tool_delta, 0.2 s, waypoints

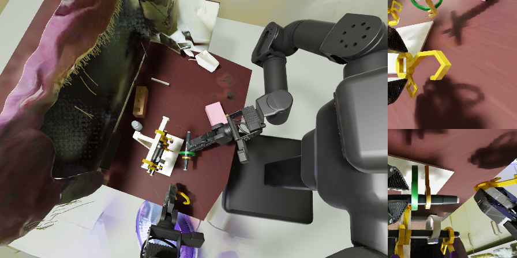R -15 740 127, -84 46 -29, -49 -87 4, 14. L -87 789 -33, 1 74 68, -34 64 -69, 34. Camera 859, 0 97 26, 100 0 0

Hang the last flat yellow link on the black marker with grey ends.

R503503502500500500486 L472516487507504443466
